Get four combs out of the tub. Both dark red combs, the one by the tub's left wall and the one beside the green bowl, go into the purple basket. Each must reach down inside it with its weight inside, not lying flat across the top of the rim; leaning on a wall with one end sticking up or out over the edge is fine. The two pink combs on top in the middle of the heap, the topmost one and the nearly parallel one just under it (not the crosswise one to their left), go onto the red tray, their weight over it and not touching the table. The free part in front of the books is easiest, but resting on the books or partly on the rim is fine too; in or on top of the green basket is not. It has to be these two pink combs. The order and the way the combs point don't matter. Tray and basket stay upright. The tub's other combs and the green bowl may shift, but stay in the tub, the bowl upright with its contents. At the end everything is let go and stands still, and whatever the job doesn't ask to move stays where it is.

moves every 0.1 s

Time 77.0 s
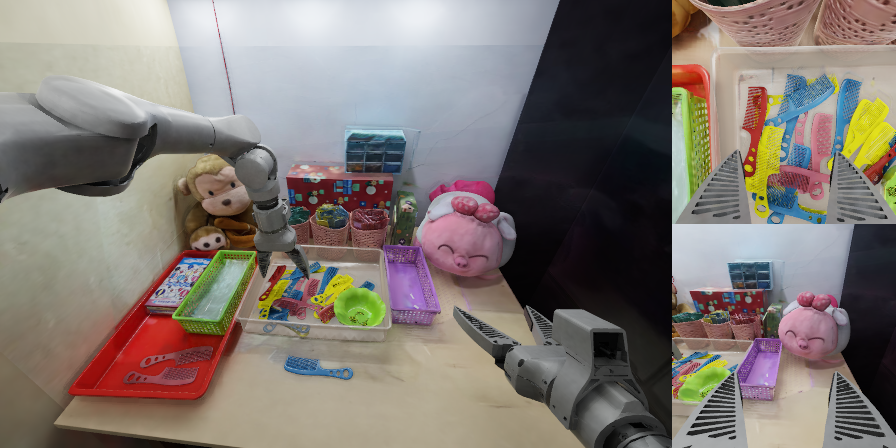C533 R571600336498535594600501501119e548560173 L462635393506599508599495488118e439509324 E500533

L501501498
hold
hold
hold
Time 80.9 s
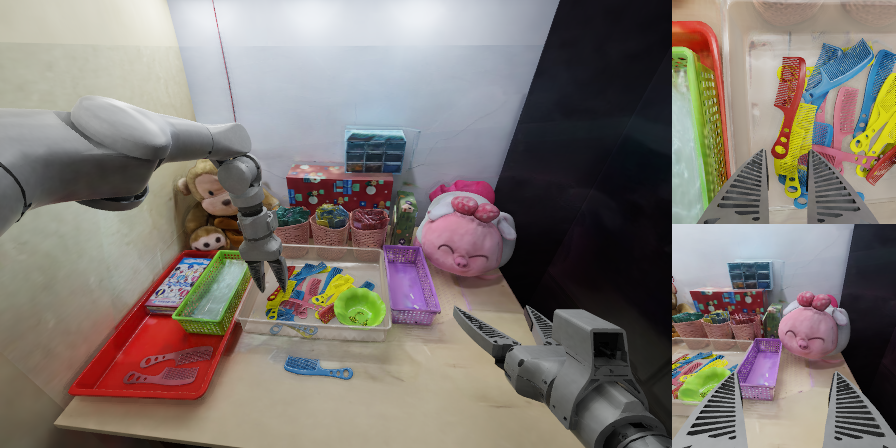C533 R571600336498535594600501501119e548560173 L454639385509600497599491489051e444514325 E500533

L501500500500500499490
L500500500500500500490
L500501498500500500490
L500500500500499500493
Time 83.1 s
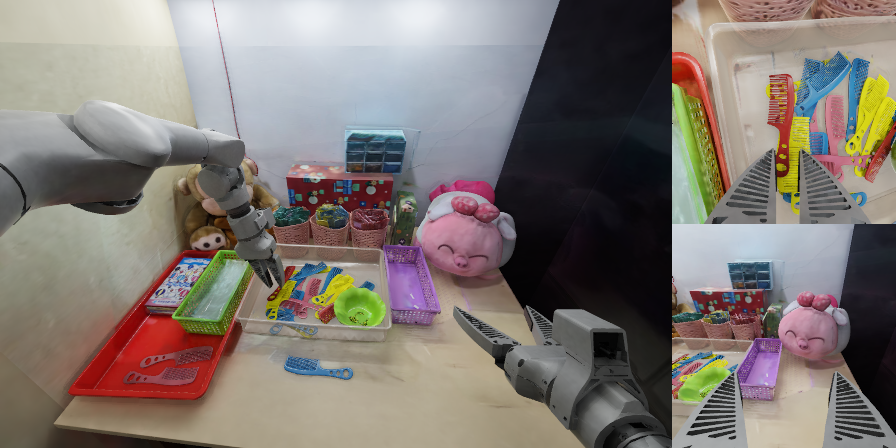C533 R571600336498535594600501501119e548560173 L454641391523597501594478474029e444517325 E500533

L498511506501504498500e512516501
L499512503e516518501
L502514496
L500510496
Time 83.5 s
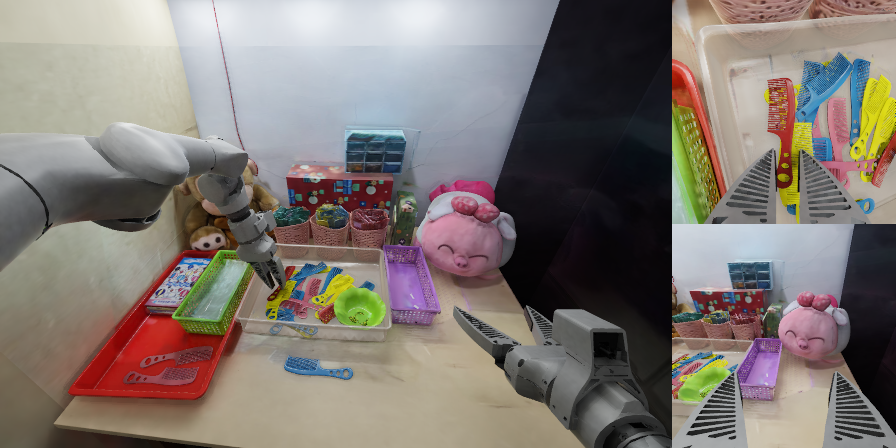C533 R571600336498535594600501501119e548560173 L455644393525597501593476471029e447522326 E500533

L499508498
L498506498
L498505498
L497503499500500501495
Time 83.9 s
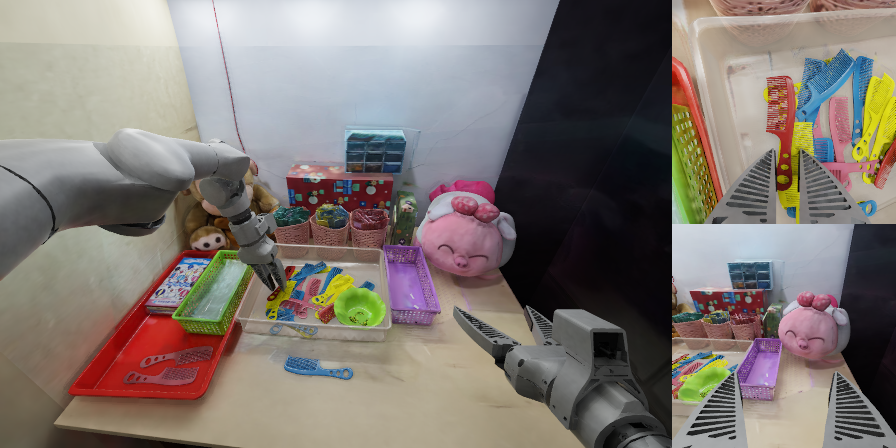C533 R571600336498535594600501501119e548560173 L455646392525597501593477471028e448524326 E500533

L498502500500500501495
L499501500500500500490
L500501500500500500490
L498502499500500500490
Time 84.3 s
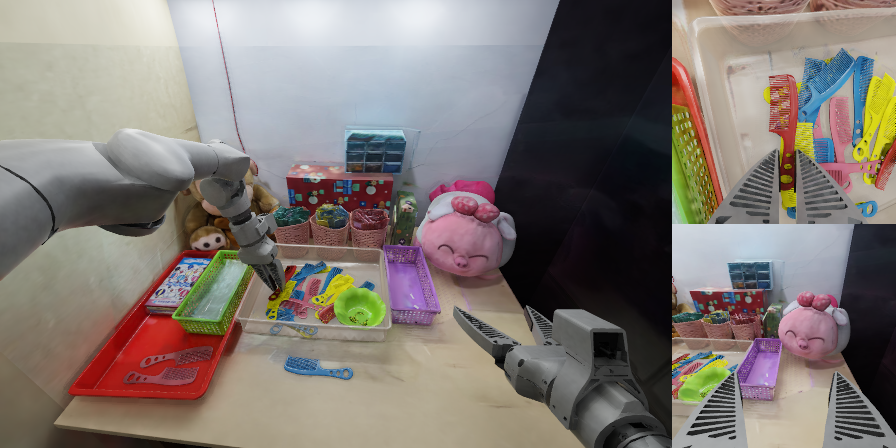C533 R571600336498535594600501501119e548560173 L455646392525597501593477471019e448524326 E500533

L498501499500500500490
L499500500500500500495e504500500
L500500500500500500495e506501500
L500497501500500501495
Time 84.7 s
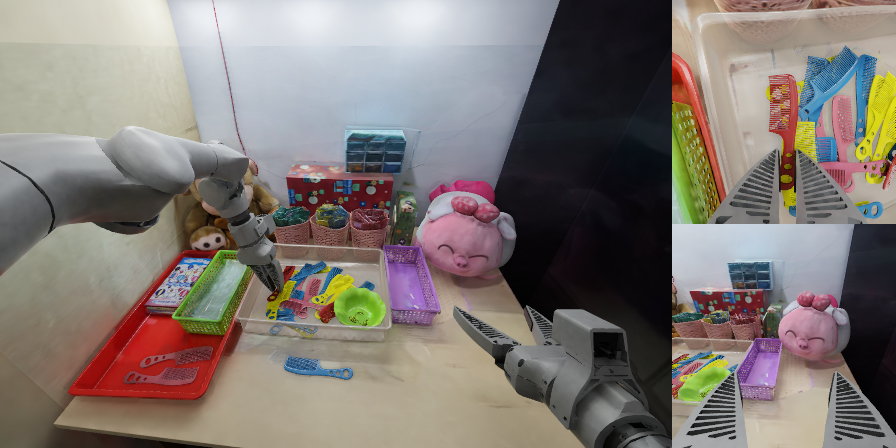C533 R571600336498535594600501501119e548560173 L454646392524597501593477472019e448523325 E500533

L501495500500500500505
L504482499500499500500
L505470499500497499500
L510456497500494499500
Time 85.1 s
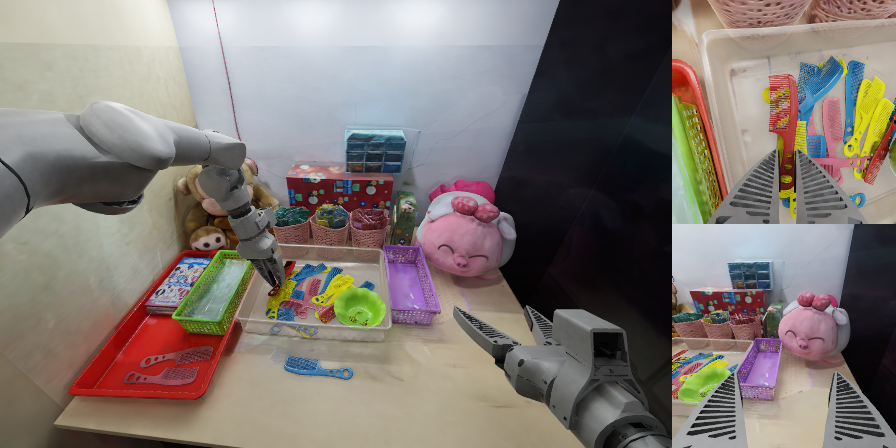C533 R571600336498535594600501501119e548560173 L456639392524597502594477474019e444515325 E500533

L513448496500491500500
L511453496500493500500
L507463497500495500500
L505480498500497499500
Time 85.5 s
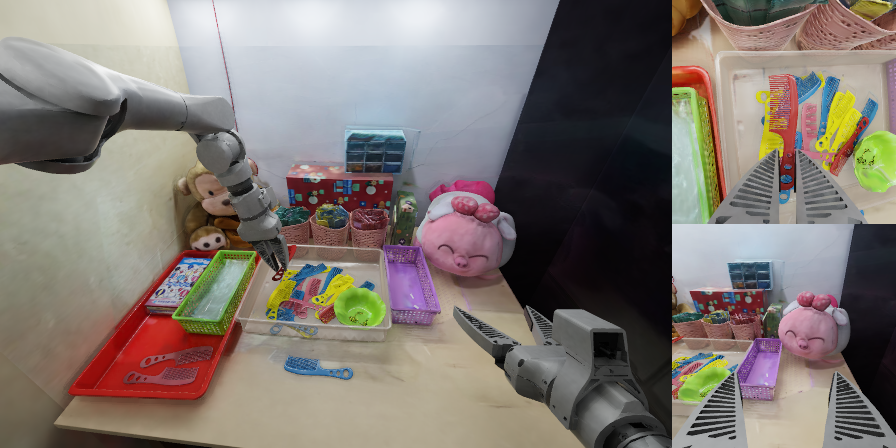C533 R571600336498535594600501501119e548560173 L460623390524597504596478483019e436502322 E500533

L502492499
L501498498e502495499
L502498499e503496500
L506496502
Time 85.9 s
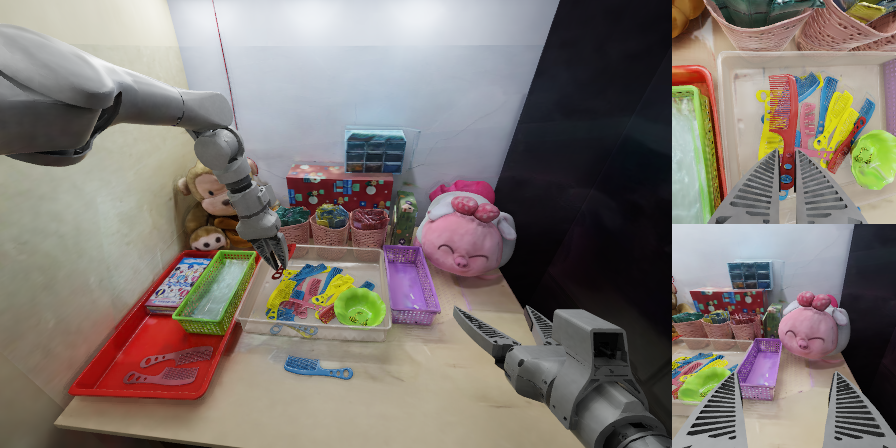C533 R571600336498535594600501501119e548560173 L461622390524597504596477483019e436500322 E500533

L502499500
L497502498
L499502499
hold
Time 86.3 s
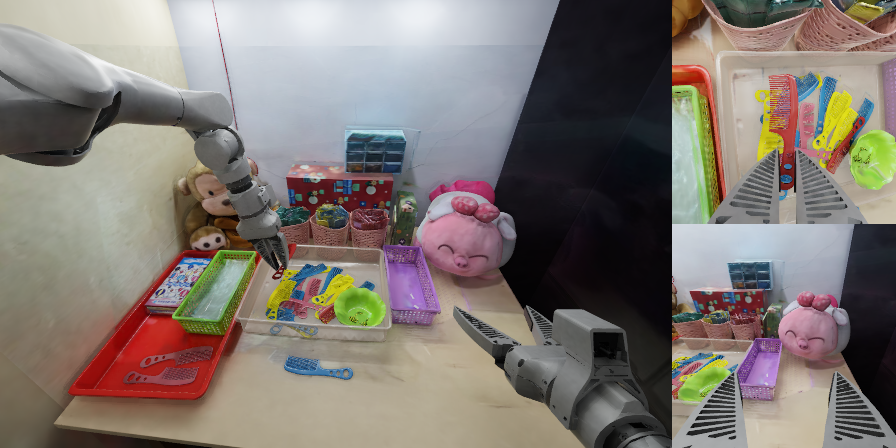C533 R571600336498535594600501501119e548560173 L460622390524597504596477483019e436500322 E500533

hold
hold
hold
L516499499501500501500
L531498497502499502500
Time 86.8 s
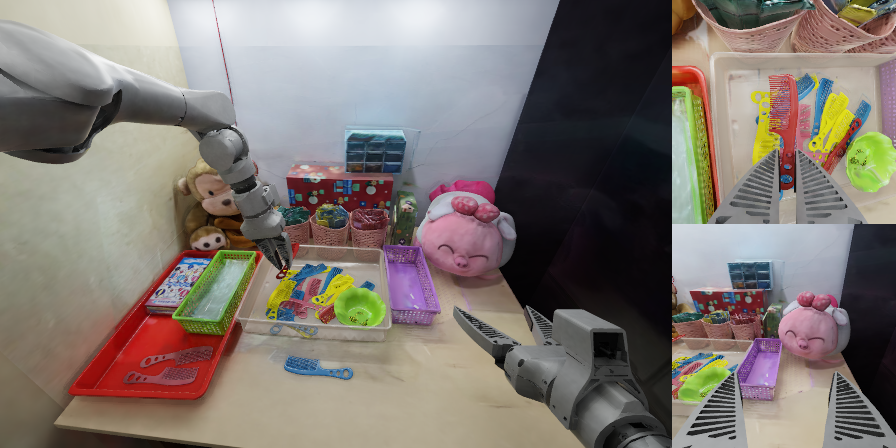C533 R571600336498535594600501501119e548560173 L465622390524597505596477484019e436499322 E500533

L545497495503500502500
L551497495504500503500
L555497495504499503500
L555497495504499503500e509495500
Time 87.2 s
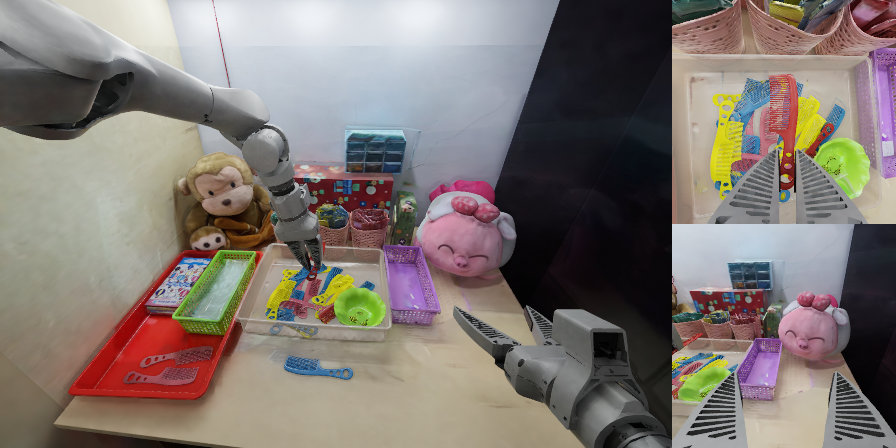C533 R571600336498535594600501501119e548560173 L486620388520597511597481485019e441494321 E500533

L554497495504500503500e508501502
L553502491503499503500
L554503491503499503500
L557500492504500503500e520511505
